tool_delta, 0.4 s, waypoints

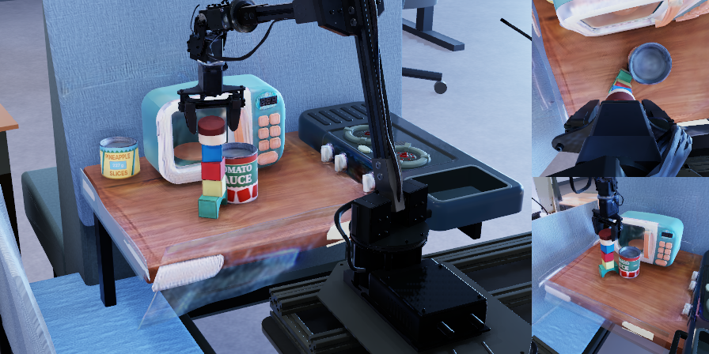R -82 490 1316, -2 100 2, 97 2 25, 55. Camera 638, 0 40 91, 100 0 0

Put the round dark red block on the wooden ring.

R496498475499500500501
